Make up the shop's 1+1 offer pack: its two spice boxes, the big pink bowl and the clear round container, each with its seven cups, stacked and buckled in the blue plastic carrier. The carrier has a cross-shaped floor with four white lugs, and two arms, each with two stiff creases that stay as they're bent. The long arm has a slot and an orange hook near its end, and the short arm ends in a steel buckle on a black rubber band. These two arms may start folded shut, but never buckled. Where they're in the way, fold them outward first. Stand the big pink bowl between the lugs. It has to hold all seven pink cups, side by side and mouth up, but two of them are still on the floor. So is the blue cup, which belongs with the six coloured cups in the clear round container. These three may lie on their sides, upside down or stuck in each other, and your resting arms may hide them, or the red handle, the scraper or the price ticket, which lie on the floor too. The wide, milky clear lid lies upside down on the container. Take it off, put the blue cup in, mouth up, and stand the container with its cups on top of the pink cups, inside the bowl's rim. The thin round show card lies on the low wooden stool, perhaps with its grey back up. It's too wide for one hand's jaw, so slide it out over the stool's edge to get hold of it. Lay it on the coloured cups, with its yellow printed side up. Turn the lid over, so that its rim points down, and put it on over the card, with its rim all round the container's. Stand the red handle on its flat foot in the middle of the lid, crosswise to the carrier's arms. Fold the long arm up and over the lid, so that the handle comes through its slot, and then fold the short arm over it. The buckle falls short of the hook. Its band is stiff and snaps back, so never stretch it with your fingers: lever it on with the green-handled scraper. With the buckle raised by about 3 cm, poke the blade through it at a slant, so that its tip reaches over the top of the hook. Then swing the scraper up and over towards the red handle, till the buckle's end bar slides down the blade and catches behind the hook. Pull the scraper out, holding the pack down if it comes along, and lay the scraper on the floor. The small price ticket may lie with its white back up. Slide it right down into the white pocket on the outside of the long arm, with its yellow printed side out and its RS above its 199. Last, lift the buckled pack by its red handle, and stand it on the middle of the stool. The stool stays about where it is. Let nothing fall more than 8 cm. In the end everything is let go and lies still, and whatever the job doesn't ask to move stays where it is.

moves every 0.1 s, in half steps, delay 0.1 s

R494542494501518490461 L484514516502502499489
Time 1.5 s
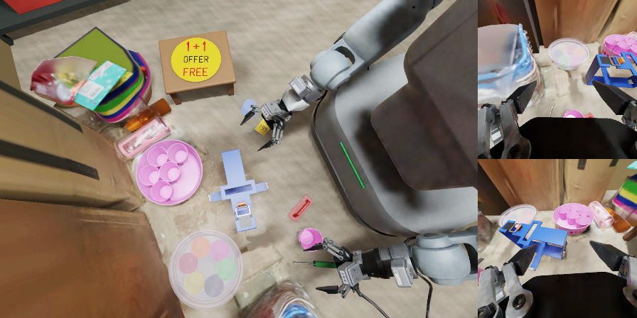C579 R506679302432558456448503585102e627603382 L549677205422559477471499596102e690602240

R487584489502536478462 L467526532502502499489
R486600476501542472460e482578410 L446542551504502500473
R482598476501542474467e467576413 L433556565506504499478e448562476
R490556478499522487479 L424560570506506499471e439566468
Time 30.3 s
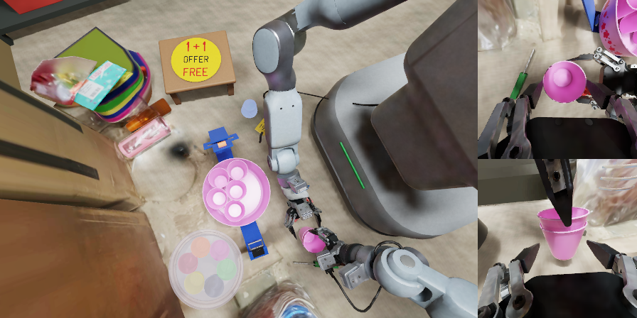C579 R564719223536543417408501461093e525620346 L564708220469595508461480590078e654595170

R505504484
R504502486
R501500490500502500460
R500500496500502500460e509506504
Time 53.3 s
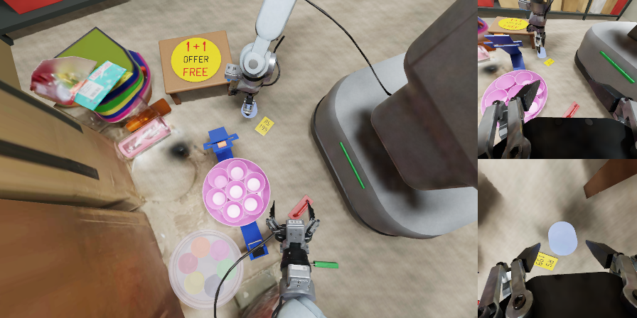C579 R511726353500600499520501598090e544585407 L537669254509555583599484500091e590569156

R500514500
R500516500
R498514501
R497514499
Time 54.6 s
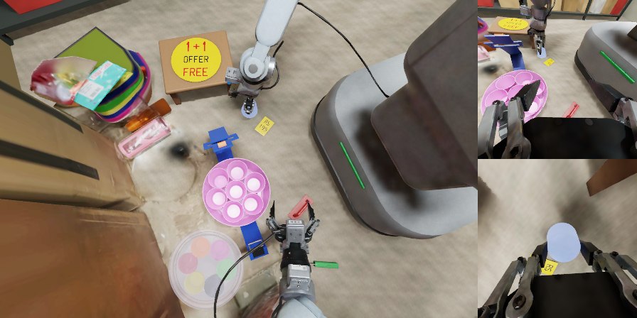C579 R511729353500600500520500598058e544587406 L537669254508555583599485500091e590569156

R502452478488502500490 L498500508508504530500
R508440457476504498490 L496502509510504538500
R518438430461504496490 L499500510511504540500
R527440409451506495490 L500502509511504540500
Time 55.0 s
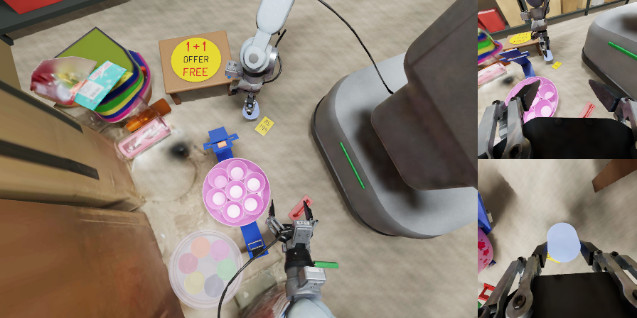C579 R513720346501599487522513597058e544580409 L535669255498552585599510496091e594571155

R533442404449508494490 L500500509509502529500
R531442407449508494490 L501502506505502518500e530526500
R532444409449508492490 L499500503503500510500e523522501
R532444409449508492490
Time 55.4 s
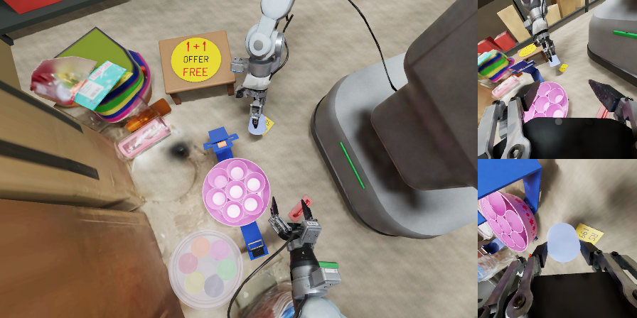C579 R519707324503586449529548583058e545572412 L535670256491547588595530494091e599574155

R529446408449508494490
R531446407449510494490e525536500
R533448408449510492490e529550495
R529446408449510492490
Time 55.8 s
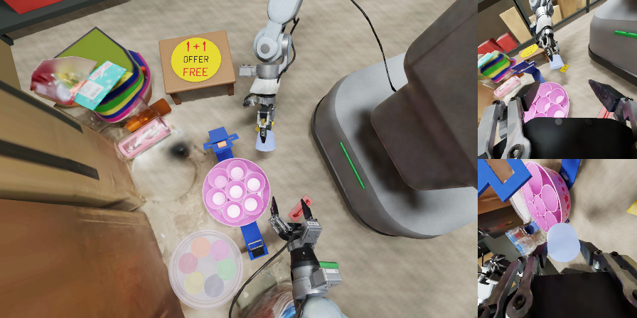C579 R525694303503560420536574557058e549577412 L535670256490546588595530495091e601576155

R526446407449508494490
R528448406449508494490 Le513512502
R529450408448510493490 Le513514502
R531448407448510493490
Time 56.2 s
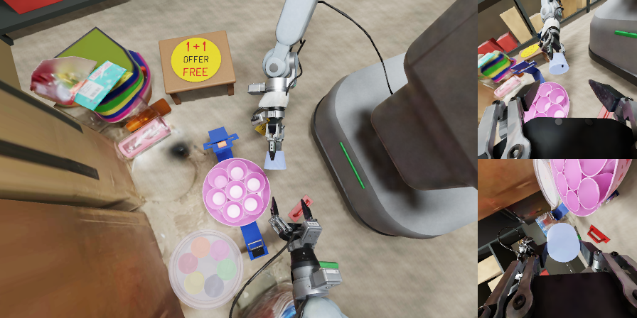C579 R530681282499525403541588522058e554591407 L535670256490546588595531495091e602576155

R523464430462506494490
R513476449474504494490
R499490478487504498490e492520482
R502500495e488502495
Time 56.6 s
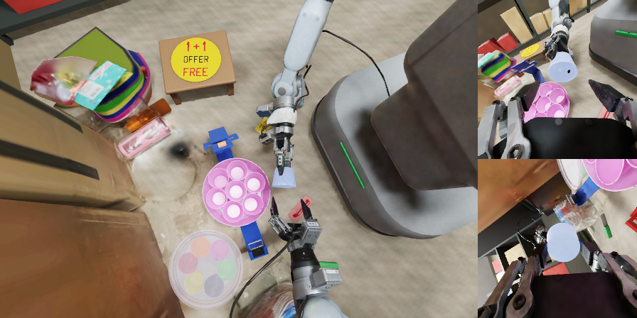C579 R534673268495499400546589497058e559605400 L535670256489546588595531496091e602577155

R500504504
R497502504
R497500502
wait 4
L497508515502504499500
L497514527502506499500
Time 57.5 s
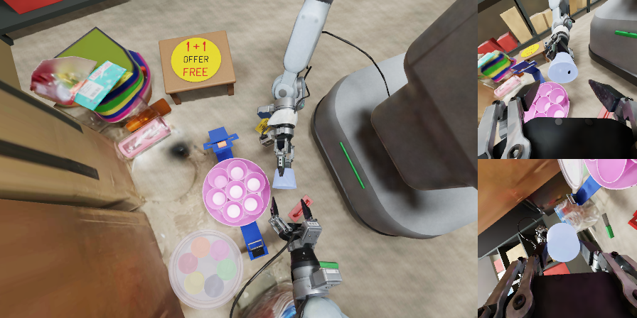C579 R535674268495499400546589496058e558605399 L535670257490546588595530495091e602577155

L494512531502506499500
L495510519
L495510516e498520508
L497510515e502522508
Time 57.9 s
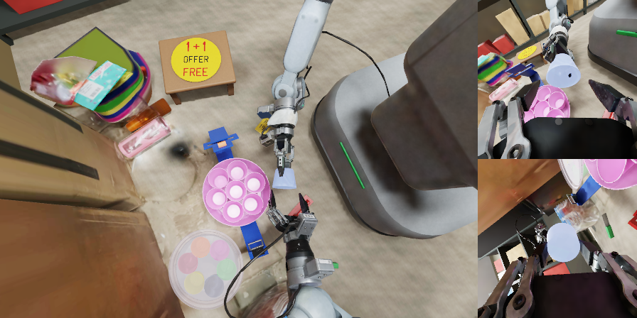C579 R534674268495499400546589496058e558605399 L534672261493545589595530492091e598580157

L497506515
L496506514
L496506514
L498506513
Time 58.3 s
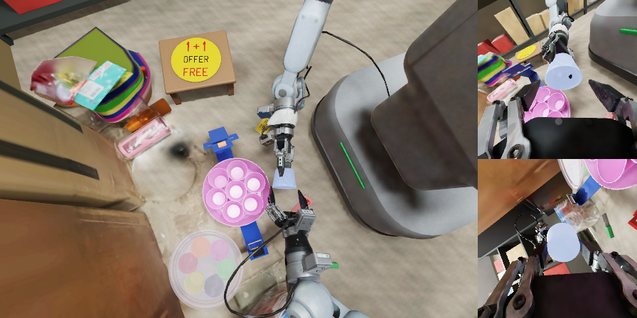C579 R534674268495499400546589496058e558605399 L534674264493545589595530492091e598583158

L498502508500502500462
L497500504500502500462
L496500500500500500473e505508502
L498500501500500500489e507508501
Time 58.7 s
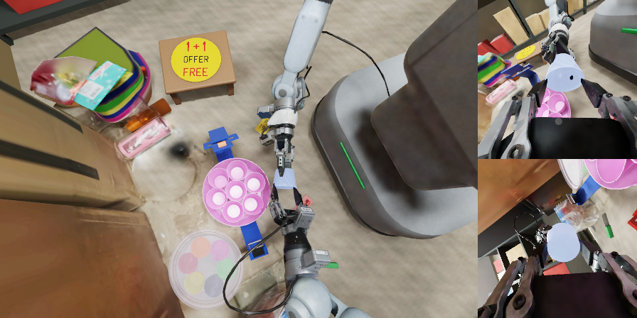C579 R535674268495499400546589497058e558605399 L534674265494545589595530492065e597584158

L501500502500500500489
L501500502500500500489
hold
hold
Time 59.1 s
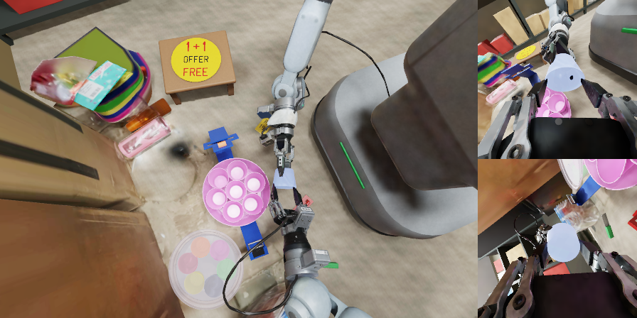C579 R534674268495499400546589497058e558605399 L533674265494545589595530492065e598585159

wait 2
R500500500500500500520
R500500500500500500520
R502500499500500500516
hold
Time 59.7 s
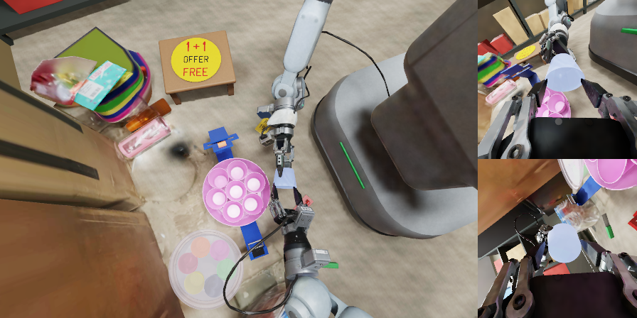C579 R534674268495499400546589496074e558605399 L534674265494545589595530492065e598585159

hold
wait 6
R503502521
R504502544
R507496544502490512500 L492500473487504505490
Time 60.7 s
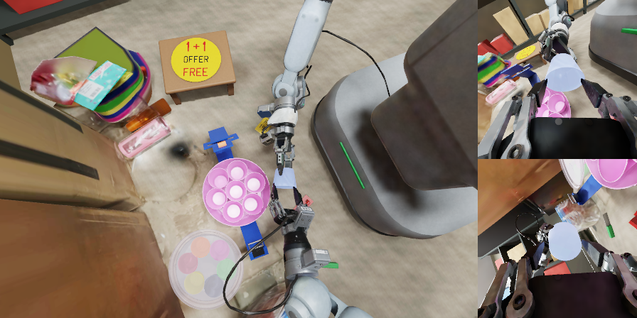C579 R535673270495498400546589496077e557604400 L534674265494545589595530492065e598584158

R511486528503484521500e464468513 L484498447474506510490
R509468488502476536492e453476501 L468490415459510516490
R517460456501464547492 L463486397447514520490
R501462440501464550488 L455480390445516524490e515452482
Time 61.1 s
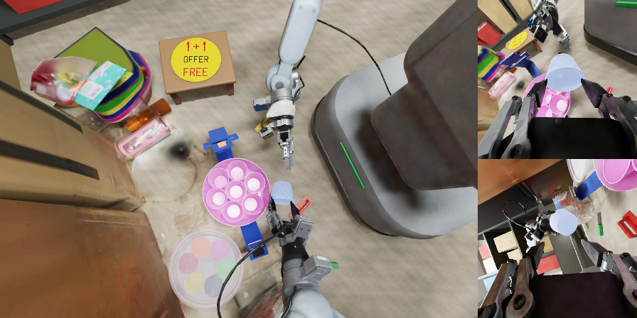C579 R539670272511501401527596504073e552599401 L530675251495566575592533478065e599577156

R487476441501466550492 L461480393445516521490e514462488
R474492437501464550490 L459482394447514520504
R461504435501464550493e427522440 L459482394445516521500
R453516437501466550490e418516431 L463484392445516521500
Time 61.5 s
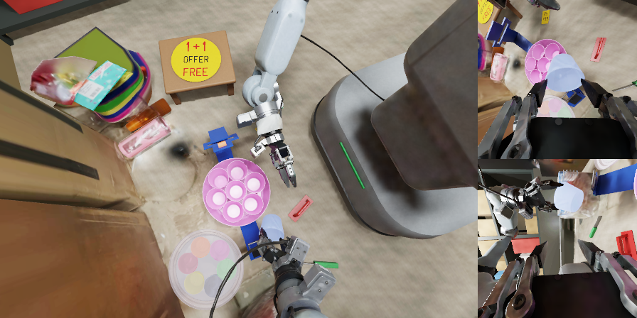C579 R538667260536510407489599507060e542602394 L522673227489590543582532453065e601568153

R456518438501464550493 L465484396445516521500
R455520440501464550490 L466486393444514520500
R449520441501464550493 L467488395446516519500e497496499
R449526446502464549491e417484413 L467488395444516520506e498502501
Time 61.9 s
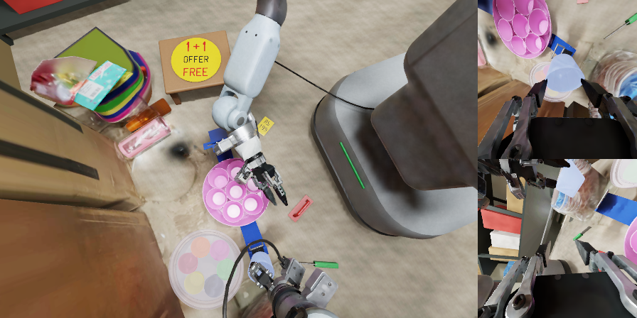C579 R530672248553528419452588499049e527605379 L514670202477597504571519433065e600563152

R447528447502466549494e419474412 L468490398446514519500
R449534453503464551491 L480496427459512514500
R447536454501464552493 L485498449473508508500
R445536455501464550491 L496500477486504503500
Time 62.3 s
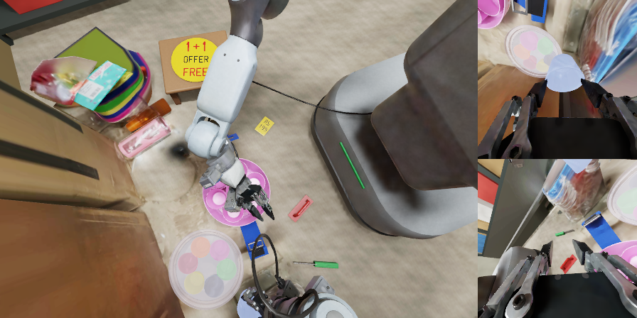C579 R521679238558549435426565483039e512602361 L507668183464590473563502422065e599563152

R445538460502466549493 L500502496
R444540461502466549491
R446540461502464549494
R446542468503464551493
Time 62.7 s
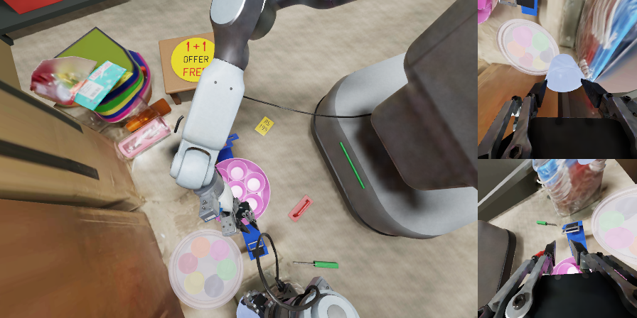C579 R511688229551570450415535462028e504597344 L507668181463588470562500422065e599563152

R445544476503466551500
R446550485502466549500
R448552493502464549500
R445556501505464550500
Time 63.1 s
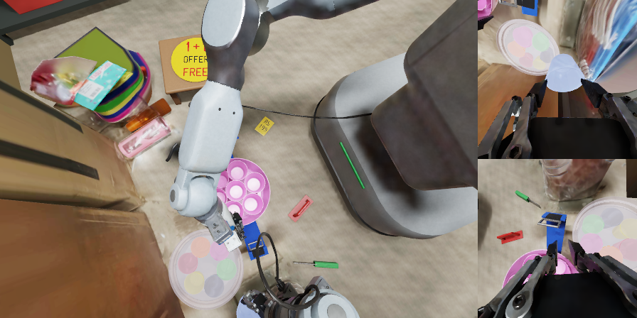C579 R501698224533587463421504439023e501593331 L507668181463588470562500422065e599563152

R447556504504466548500
R461544504503474537500
R473532506503482526500
R485514502501490513500
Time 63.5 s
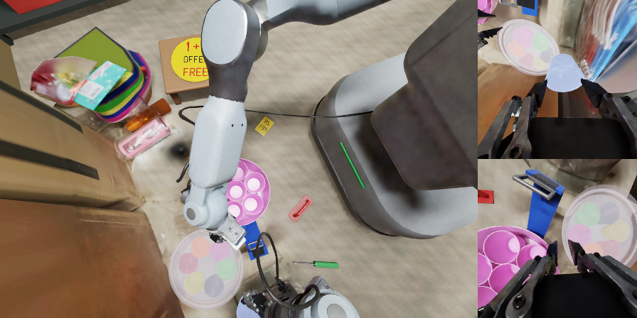C579 R492708224512595470438483424023e500591324 L507668181463588470562500422065e599563152

R494502501e504506503
R494498501
hold
R496500505
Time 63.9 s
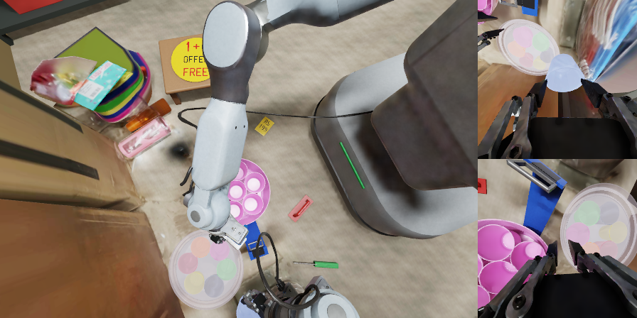C579 R491709224509595470441481422023e500591323 L507668181463588470562500422065e598563152

R496500505
R497500502
hold
hold
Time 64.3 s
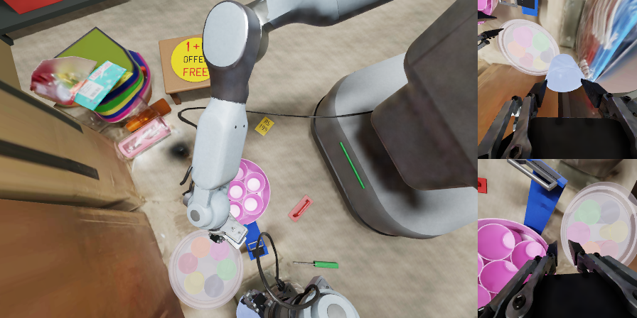C579 R491709224509595470441481422023e501592323 L507668181463588470562500422065e598563152

R501514497
R504526495
R509530492
R509524495
R504518495
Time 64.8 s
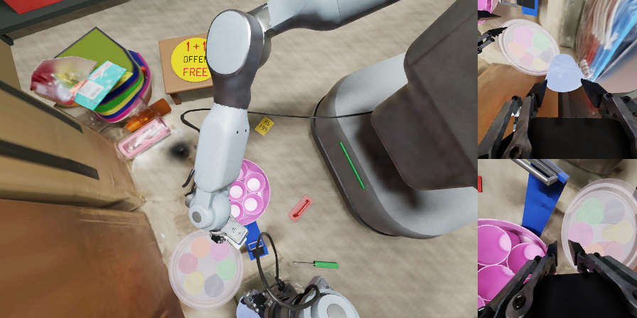C579 R491713223509595470440481422023e502594322 L507668181463588470562500422065e598563152

R502516495
R503516494
R504518495
R504518495e513518495
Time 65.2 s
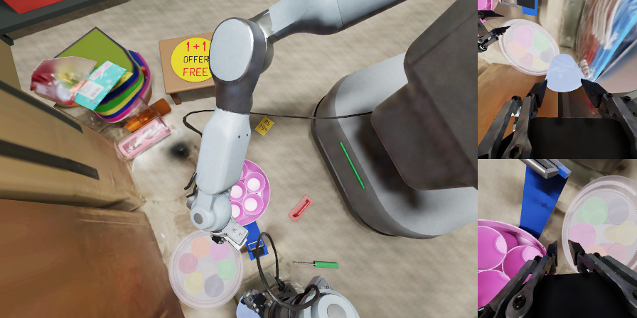C579 R492716223509595470440481422023e503595320 L507668181463588470562500422065e598563152

R503514496e511518496
R504506495499500498477
R503500496499500498477
R503500496500500500487
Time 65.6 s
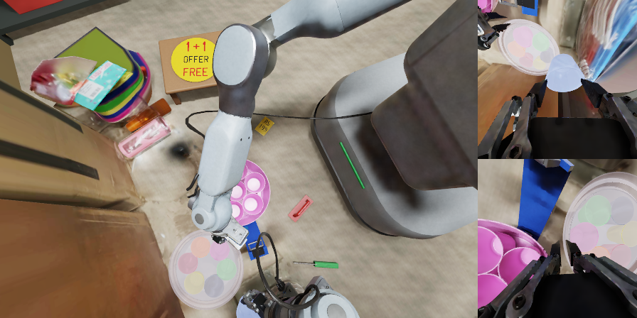C579 R492718222509595470440481422008e505598319 L507668181463588470562500422065e598563152

R503500496
R503500496
hold
hold
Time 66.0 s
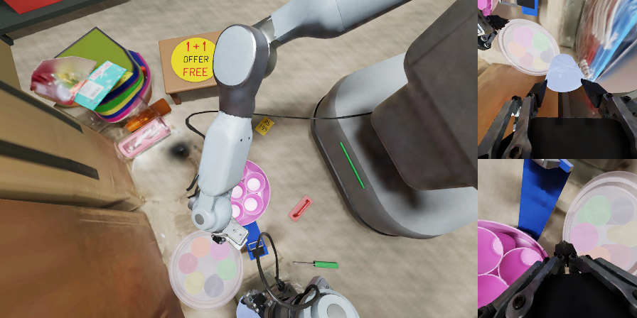C579 R492718222509595470440481422002e505597319 L507668181463588470562500422065e598563152

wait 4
R500484500
R500468500
R498446501
R496432500
R479430528499496514498
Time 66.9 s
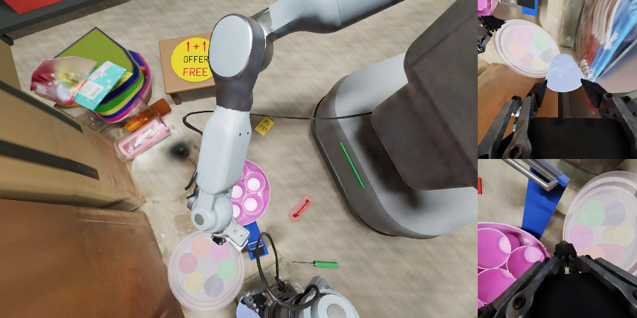C579 R492711222509595471440482422002e502594323 L507668181463588470562500422065e598563152

R465432556500492525498
R460438584502488533498
R460436589503486537498e485456600
R460436593503486537498e493458602 L480520509
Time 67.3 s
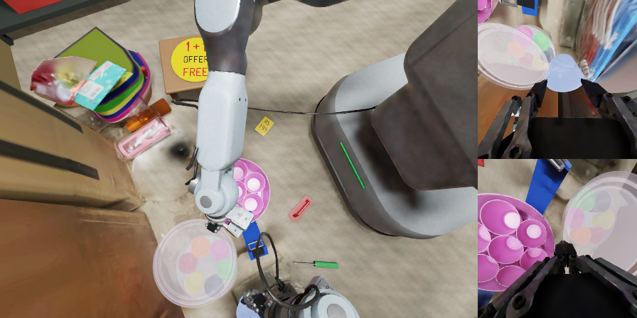C579 R483699235491596472450471418002e497585337 L507668181463588470562500422065e597563153

R464438591500486537498 L461540517
R459438591501486538498 L439570527
R461440598503488537498 L424588529
R459440594503488537498 L419596531
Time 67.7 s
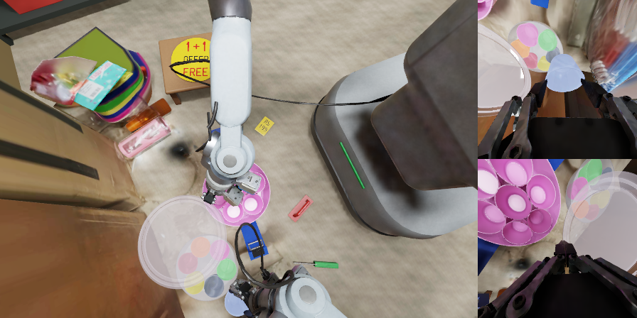C579 R473686255466590471468460414002e497576357 L497678186462588471562500421065e587569158

R458440597503488537498e532470599 L421596526
R458442597500486537498e546478607 L421596526e432574570
R459446599499488535498 L418594525e436574579
R455466596497488536498 L439576518
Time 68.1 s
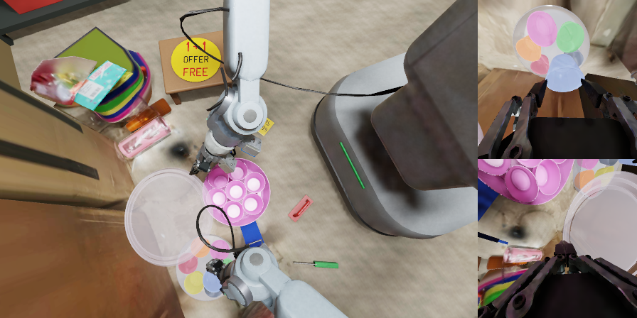C579 R462674274445577467490455412002e504569377 L479697194462588471561500421065e571581170

R447484594498488538498 L458554507
R439514600500490537498e558516566 L484528495
R432534600499490535498e554532552 L498510497
R429544602498492533498 L503502496
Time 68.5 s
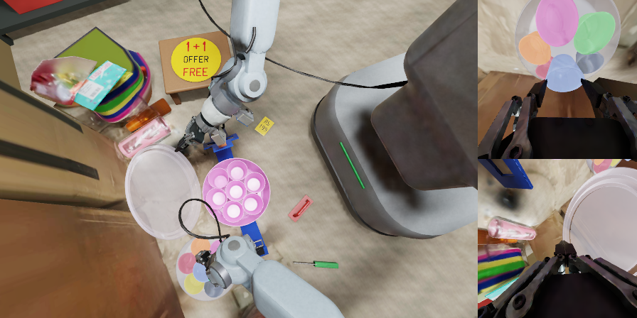C579 R450670291430557458513452413002e513568390 L471705197463588470562500422065e564589180

R428542597499492535499
R433540590501492531499
R437542583502494529499e524554502
R437536576500494530499e539572504
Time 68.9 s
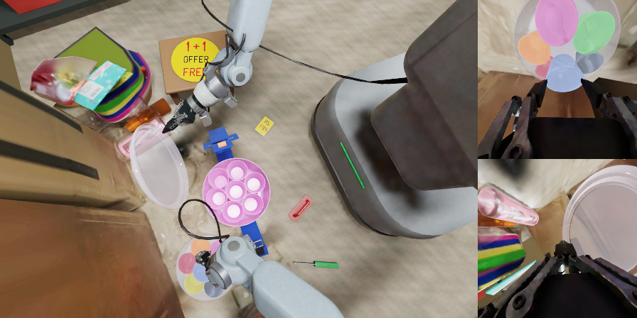C579 R437677307422538450532455416002e518575393 L471705197463588470562500422065e564589180

R439534580498494529499
R447530573499496523499
R454524565502500520499
R473510538502500512499
